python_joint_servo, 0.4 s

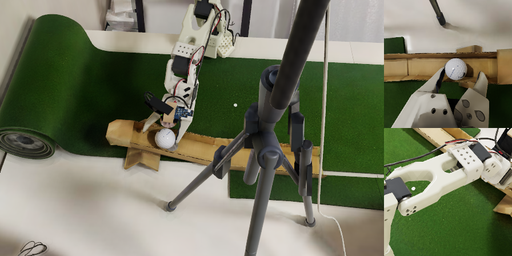R joints 14 22 -10 48 -77, 302 -76 60, 52 -10 -85, -6 -100 8, 62. Camera 698 13 752, -52 -5 -85, -10 100 0
arm.servo_j([0.238, 0.390, -0.183, 0.834, -1.338])
arm.gripper.move(0.062)

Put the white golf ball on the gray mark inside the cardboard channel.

arm.servo_j([0.179, -0.014, -0.091, 1.118, -1.342])
arm.gripper.move(0.063)
